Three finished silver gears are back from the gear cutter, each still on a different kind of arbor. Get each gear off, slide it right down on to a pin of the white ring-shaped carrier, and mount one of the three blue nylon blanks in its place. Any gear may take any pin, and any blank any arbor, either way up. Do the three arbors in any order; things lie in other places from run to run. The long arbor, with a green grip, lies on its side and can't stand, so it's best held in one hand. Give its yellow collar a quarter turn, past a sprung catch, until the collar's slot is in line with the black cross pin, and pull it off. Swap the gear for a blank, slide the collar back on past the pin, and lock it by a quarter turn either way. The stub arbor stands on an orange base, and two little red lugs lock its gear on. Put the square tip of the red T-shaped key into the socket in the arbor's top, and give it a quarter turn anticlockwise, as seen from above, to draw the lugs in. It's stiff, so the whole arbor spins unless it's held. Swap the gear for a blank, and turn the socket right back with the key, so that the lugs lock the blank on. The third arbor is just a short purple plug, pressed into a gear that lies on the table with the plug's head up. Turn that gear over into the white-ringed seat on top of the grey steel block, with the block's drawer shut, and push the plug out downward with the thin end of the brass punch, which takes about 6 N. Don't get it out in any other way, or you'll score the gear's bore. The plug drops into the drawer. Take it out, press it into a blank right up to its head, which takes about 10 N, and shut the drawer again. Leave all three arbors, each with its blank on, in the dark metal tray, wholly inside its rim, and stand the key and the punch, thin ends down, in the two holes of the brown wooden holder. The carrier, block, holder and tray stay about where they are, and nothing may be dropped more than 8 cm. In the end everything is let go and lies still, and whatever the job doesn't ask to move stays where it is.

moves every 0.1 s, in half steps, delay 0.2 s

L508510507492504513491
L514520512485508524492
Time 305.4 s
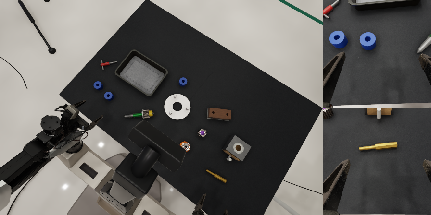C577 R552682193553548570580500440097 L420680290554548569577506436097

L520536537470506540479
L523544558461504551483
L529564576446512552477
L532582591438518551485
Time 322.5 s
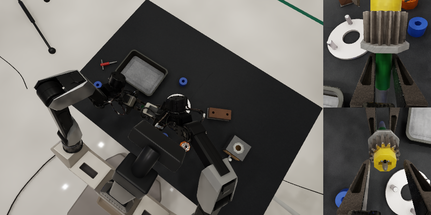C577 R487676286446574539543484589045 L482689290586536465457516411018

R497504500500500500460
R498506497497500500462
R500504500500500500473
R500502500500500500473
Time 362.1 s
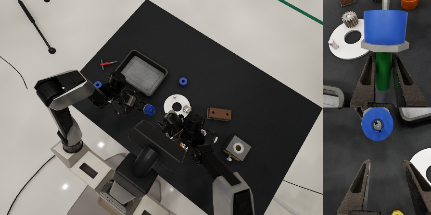C577 R498681278441562552572510569044 L482689290586536465457517411018

R550596463447480432500
R543604463450482440500
R537588465459486451500
R531570465466488461500
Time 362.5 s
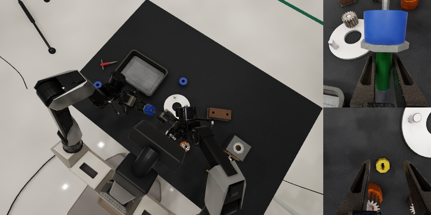C577 R511695270478596519566500575044 L482689290586536465457517411018

R515538479482492479500
R501516494494498495500
hold
hold
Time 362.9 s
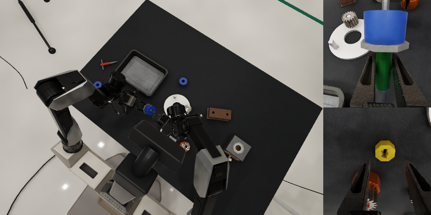C577 R517706265500600500561500579044 L482689290586536465457517411018

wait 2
R502526499
R504552495497498500500
R503546490
R500528493497498500500
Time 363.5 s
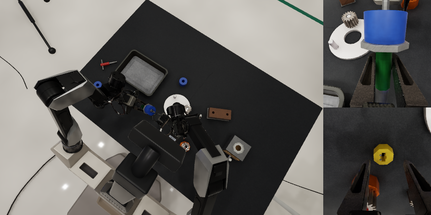C577 R517708266500600502561499579044 L482689290586536465457517411018

R497510500501500502492
R499504498500500500492
R499500498500500500460
R500500500500498500462
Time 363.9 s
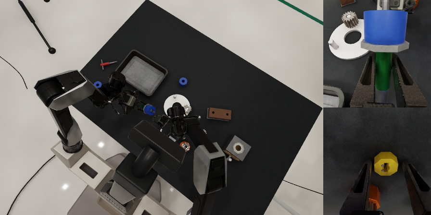C577 R517713265501600500561500579039 L482689290586536465457517411018

R500500500500498500473
R500500500500500500473
R499500498500500500473
R498492501
R498484504501500502490
R498474504
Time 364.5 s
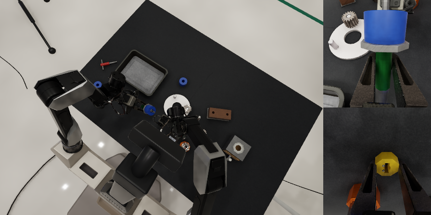C577 R517713265501600500560500580027 L482689290586536465457517411018

R501470502
R501478502
R500488503
R500496503
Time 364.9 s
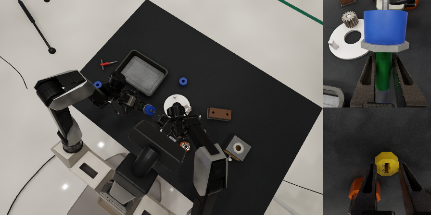C577 R517710265500600500560500580027 L482689290586536465457517411018

hold
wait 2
R498484477504496505490
R495470454506494508490
R491438437516490518490
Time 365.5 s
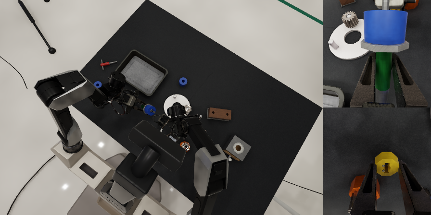C577 R517709265500600501560500580027 L482689290586536465457517411018

R486414438527488527490
R473388477542488536490
R461374519551488542490
R449380562549488539490
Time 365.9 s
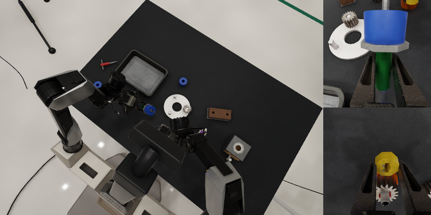C577 R513699255485598511554499584027 L482689290586536465457517411018

R447394579539486536490
R445416598533486531490
R449434605526488525490
R455464581516488518490
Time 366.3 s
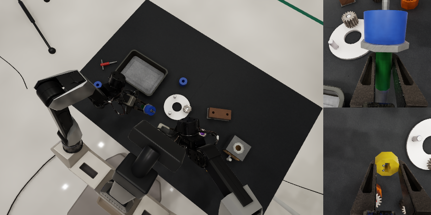C577 R503677266458583535548487587027 L482689290586536465457517411018

R463486557508490511490
R475502531502494506490
R483506520
R486514508
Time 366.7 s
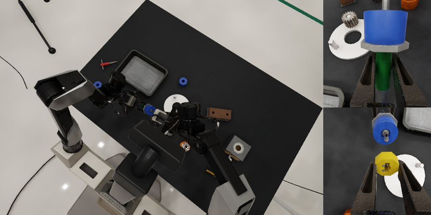C577 R496668280446573542544482588027 L482689290586536465457517411018

R486518505
R486518505
R485516504
R487512502
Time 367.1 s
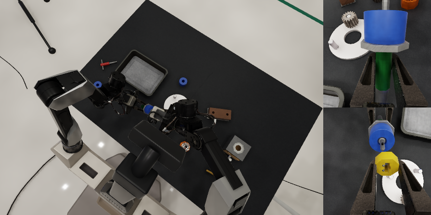C577 R494669282445572542544482588027 L482689290586536465457517411018

R493508500
R497504500
R498504501
R498504501
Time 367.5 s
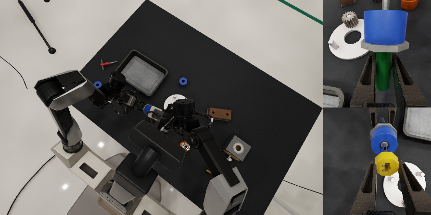C577 R492670282445572541543483589027 L482689290586536465457517411018

R497504500
R499504498
hold
hold
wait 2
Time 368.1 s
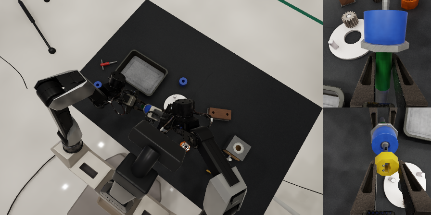C577 R492671282445572541543483589027 L482689290586536465457517411018

R497504502498500497490
R495506506498500494490
R490508507
R491508504
R491510504
R489512506
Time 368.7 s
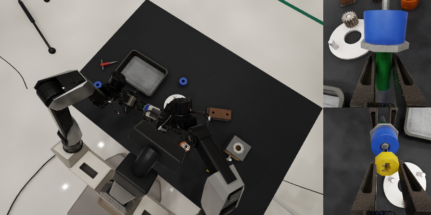C577 R491672283447574540542483589027 L482689290586536465457517411018

R489516508
R487516510
R486518508
R484518509
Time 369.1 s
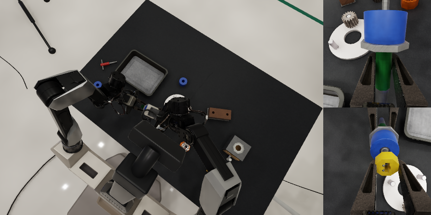C577 R489674284447574541543482589027 L482689290586536465457517411018

R489514508
R490510507
R494504505
hold
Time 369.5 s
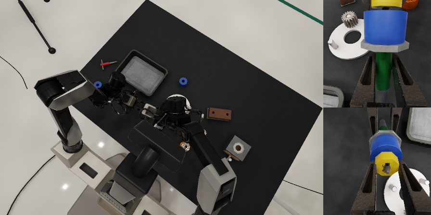C577 R487677286447574540542483589027 L481689290586536465457516411018

hold
hold
R501500502494510505490
R504500502487518510490
R502502503474534519490
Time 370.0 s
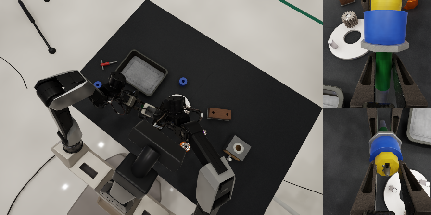C577 R486677286447575540544484588027 L481689290586536465457516411018

R502500503465546526490
R502500503461550529490
R502502503460552530490
R502502503460554530490
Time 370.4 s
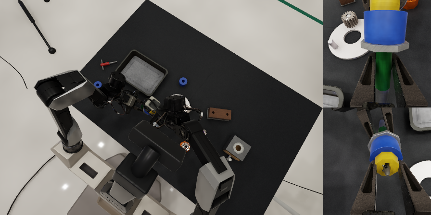C577 R487677286446575539566509574027 L481689290586536465457516411018

R504502502460554530490
R504502502460552530490
R506504501459552528490
R506502501459552528490
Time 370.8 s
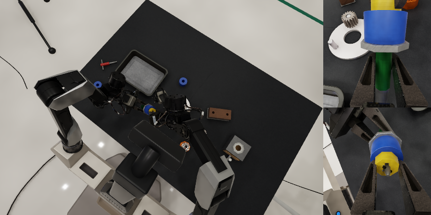C577 R486677286444574538582543536027 L481689290586536465457516411018

R503502500461550529490
R504500502469540523490
R506498501478530517490
R506498501489516508490
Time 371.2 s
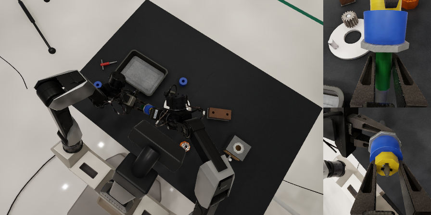C577 R486677286443573537576564491027 L481689290586536465457516411018

R506498501497506502490
R504500502
hold
hold
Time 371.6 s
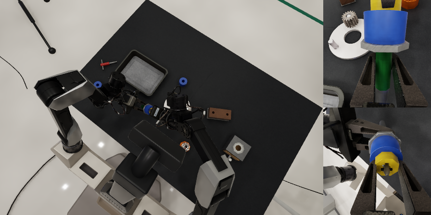C577 R486677286443573537571567478027 L481689290586536465457516411018

R506498501
hold
hold
hold
R503500500500500500514
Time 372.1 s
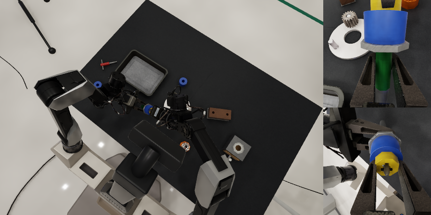C577 R486677286442573537571567478027 L481689290586536465457516411018

R503500500500500500513
R503500500500500500511
R496498498
R494498499
R496498498
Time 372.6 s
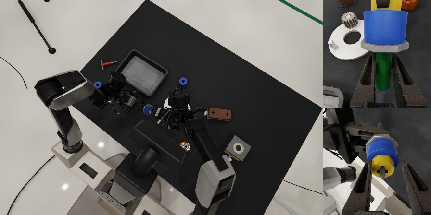C577 R487677287443573537571567477039 L482689290586536465457516411018

R496498498
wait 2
R511484494 L498492524503500508490
R522470486502500499500 L497484550505500514490
R530464483 L490476594512500526490
R531464482501502502500 L482478620515502536490
R529484481495508504500 L475496641515504546490
R525498484494512505500 L471514656516504552490
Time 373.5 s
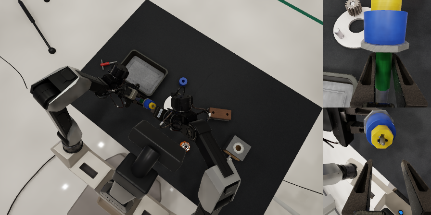C577 R490673284443573538571567478039 L479689299580549464453513413018

R538518477484524509500 L465546655514506556490
R551530472476536515500 L460572647511508559490
R569540469471552524508 L461588616508506551490
R576540471470564530508 L467598587505504541490
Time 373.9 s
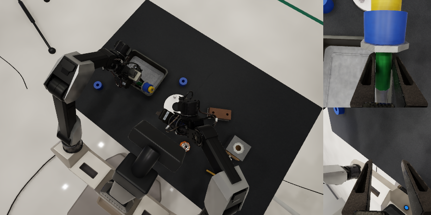C577 R496674281444573538564568464039 L475690322562572469446510416018

R580542470468570531509 L480586540497500522490
R579540469468570531505 L491568504493500510490
R579540469468568531507 L497548500
R579542472469568533505 L502542503500500500490
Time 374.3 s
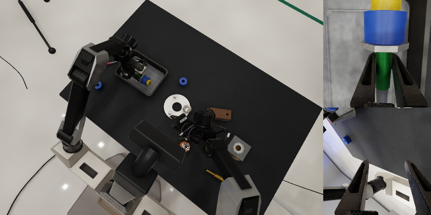C577 R510683276448571547523565427049 L470705335544585470443500418018

R578542474469570533507 L501526502
R578544474469568533505 L499510498
R578544474469568533500 L498502497
R579546476468568531500
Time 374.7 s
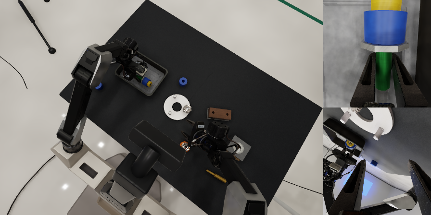C577 R526691272456571555469545416057 L470711336544585471443501418018

R572544476470562530500 L498502497
R567540480473558527500 L498502497
R552536484476550525500
R541532485479542523500
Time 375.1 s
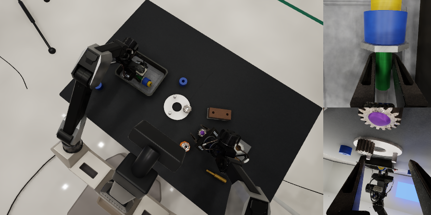C577 R541699268467574558425517436058 L470711336544585471443501418018

R520520490488522514500
R506510495495506504500
R499504498
hold
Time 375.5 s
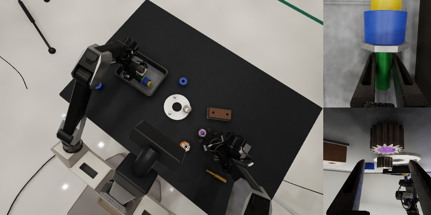C577 R548703265471577557411501454058 L470711336544585471443501418018

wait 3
L500500500500500500516
L500500500500500500516
L500500500500500500514
hold
hold
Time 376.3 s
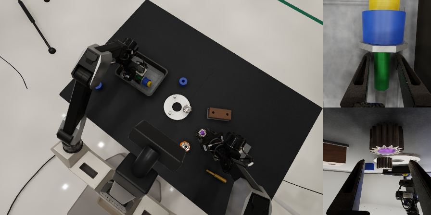C577 R548704265471577557411501454058 L470711336543585470443500418031

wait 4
L502476506503500498500
L503452510
L500432507
L498428501502500499500
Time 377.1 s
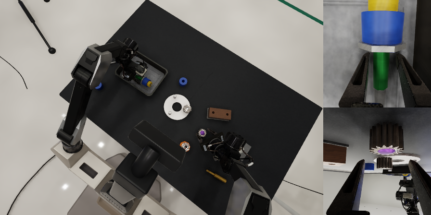C577 R548704265471577557411501454058 L470710336543585470443500418032

L496454498
L500480503
L500494503
hold
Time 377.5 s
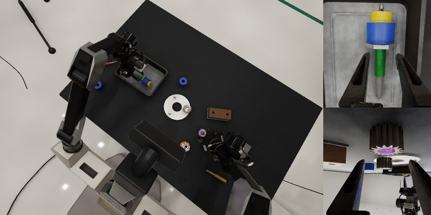C577 R548704265471577557411501454058 L470699336544585470443500418033

hold
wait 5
R500518497498500501500
R498536494496500501500
R498544494
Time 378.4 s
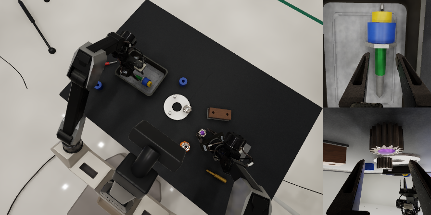C577 R548704265471577557411501454058 L470699336544585470443501418033

R502542499
R504528502500500500500
R501518502
R500506500503500500494
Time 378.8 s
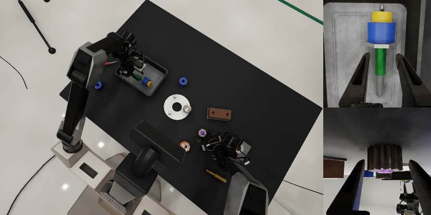C577 R548710265470578556411499454058 L470699336544585470443501418033

R501500502503500500494
R502500499502500499460
R503500500500500500460
R502500499500500500460
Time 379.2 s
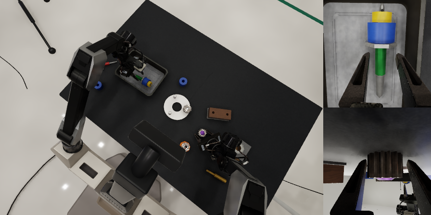C577 R548712265470577556411499454048 L470699336544585470443501418033

R503500500500500500460
R502500499500500500460
R502490503
R502482506503500498490
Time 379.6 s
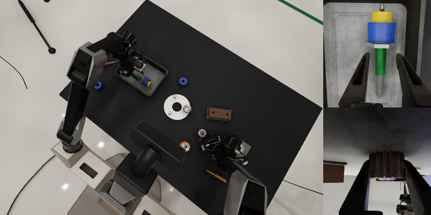C577 R548712265470577557411499454042 L470699336544585470443501418033

R500472503
R500458503502500499490
R500462507
R502470513509500498490
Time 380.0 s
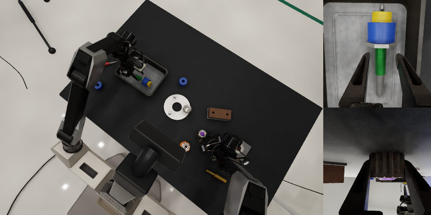C577 R548711264470579554411498454042 L470699336544585470443501418033

R501482512507500500490
R500488507
R500488507
R500488507
